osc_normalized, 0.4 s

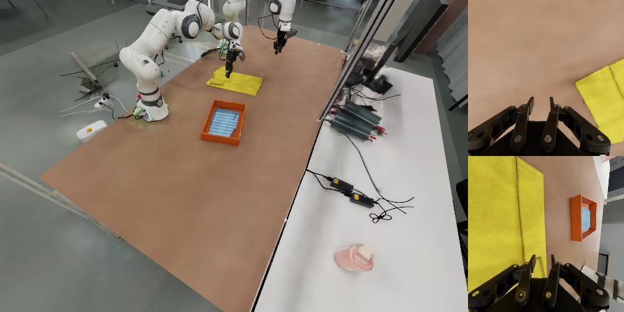R 232 13 74, 15 -68 -72, 15 -70 70, 39. L 481 382 171, 0 0 -100, -32 -95 0, 40. Camera 873 -1142 877, -24 53 -81, 88 48 5

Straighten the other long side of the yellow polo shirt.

[-0.002, -0.001, 0.005, 0.000, 0.000, 0.000, 0.08, 0.000, 0.000, 0.000, 0.000, 0.000, 0.000, 0.09]
